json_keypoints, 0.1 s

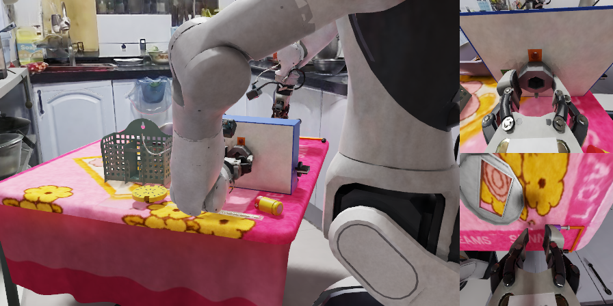R 480 -416 83, 17 4 -98, 25 -97 1, 29. L 373 14 89, 20 -98 2, -98 -20 0, 61. Camera -159 890 395, 52 -81 -28, -84 -54 0
{"right": {"points": [459.2, -420.0, 201.7, 473.5, -392.2, 83.3, 485.6, -439.2, 83.7]}, "left": {"points": [349.4, 131.9, 87.1, 333.5, 6.2, 89.1, 413.2, 22.4, 89.1]}}

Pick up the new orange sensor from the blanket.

{"right": {"points": [449.3, -447.3, 195.4, 460.5, -419.7, 76.5, 472.6, -468.2, 76.9]}, "left": {"points": [349.2, 131.6, 87.1, 353.5, 10.0, 89.1, 393.1, 18.1, 89.1]}}
